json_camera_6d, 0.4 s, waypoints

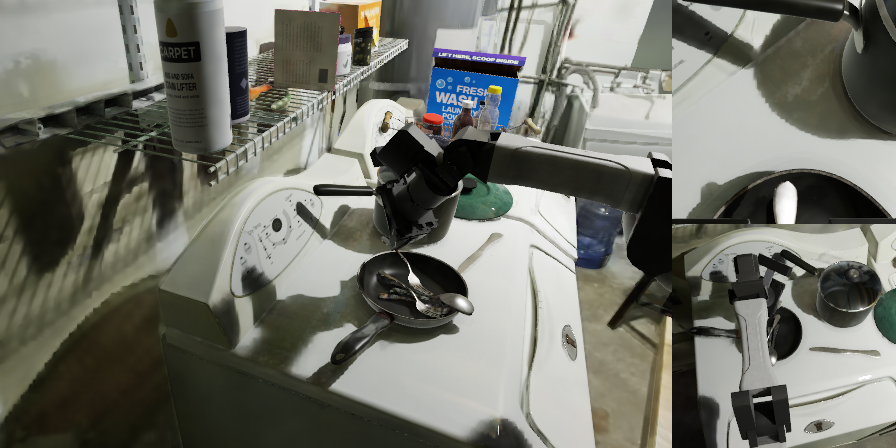R 109 39 818, -29 33 90, 91 -18 37, 7. Camera 537, 6 -86 -51
{"arm": {"position": [0.109, 0.039, 0.818], "rotation": [-0.283, -0.925, 0.253, 0.913, -0.179, 0.366], "gripper": 0.007}}

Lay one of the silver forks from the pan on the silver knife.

{"arm": {"position": [0.143, 0.035, 0.831], "rotation": [-0.270, -0.930, 0.248, 0.917, -0.170, 0.362], "gripper": 0.000}}
